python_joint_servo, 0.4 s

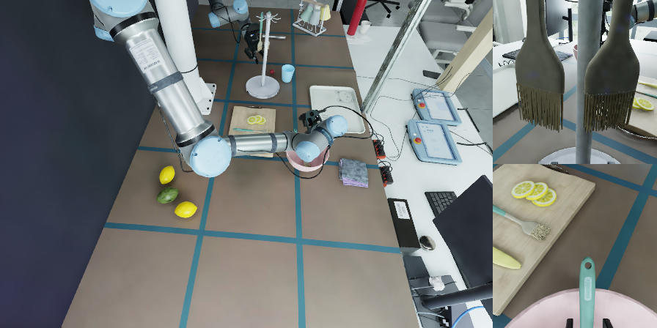R joints 62 -59 63 -54 158 -68, 604 -357 99, -23 46 -85, 89 45 0, 31. L joints -22 -102 -120 27 -276 159, 388 185 151, 44 -78 -44, -87 -50 1, 48. Camera 405 -1138 1005, -4 57 -82, 100 8 1
right.servo_j([1.083, -1.029, 1.102, -0.937, 2.759, -1.192])
right.gripper.move(0.031)
left.servo_j([-0.391, -1.785, -2.093, 0.476, -4.814, 2.779])
left.gripper.move(0.048)

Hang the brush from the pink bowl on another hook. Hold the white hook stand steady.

right.servo_j([1.073, -1.024, 1.087, -0.919, 2.753, -1.188])
left.servo_j([-0.378, -1.809, -2.029, 0.368, -4.852, 2.796])
